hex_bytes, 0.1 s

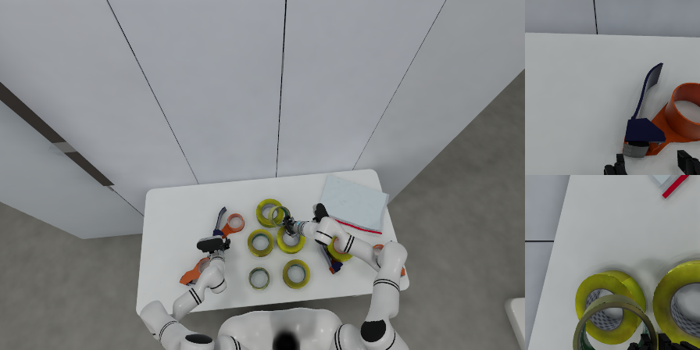R 81 1259 383, -34 88 34, 42 47 -78, 7. L -218 1326 328, -13 79 60, 98 0 21, 57. Camera 1397, -1 90 45, 100 2 0

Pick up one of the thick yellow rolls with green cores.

800800800800800800FFF7B38EB7AC7FE6AD8502F8
